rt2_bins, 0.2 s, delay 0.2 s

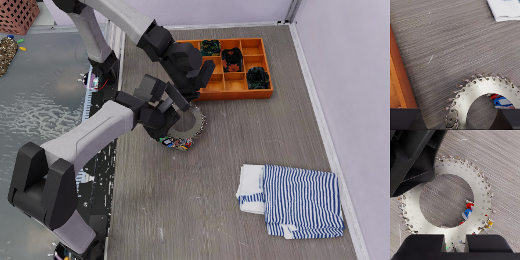R 214 11 75, 39 22 -89, 52 -85 2, 2. L 298 122 74, 44 -31 -84, -41 -90 12, 27. Camera 291 -361 832, 3 45 -89, 100 -7 0

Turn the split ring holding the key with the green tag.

0 127 127 129 141 108 127 255 128 128 128 128 128 128 255
